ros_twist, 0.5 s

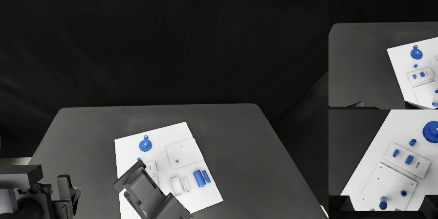R 328 38 80, 35 34 -87, 67 -74 -2, 36. L 341 243 228, 76 -2 -65, -3 -100 0, 74. Camera 269 -7 642, 63 -4 -77, -6 -100 1

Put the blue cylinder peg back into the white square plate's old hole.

right_twist: {linear: {x: -0.001, y: 0.005, z: -0.002}, angular: {x: 0.00, y: 0.00, z: 0.00}}
right_gripper: {position: 0.036}
left_twist: {linear: {x: 0.000, y: 0.000, z: 0.000}, angular: {x: 0.00, y: 0.00, z: 0.00}}
left_gripper: {position: 0.074}
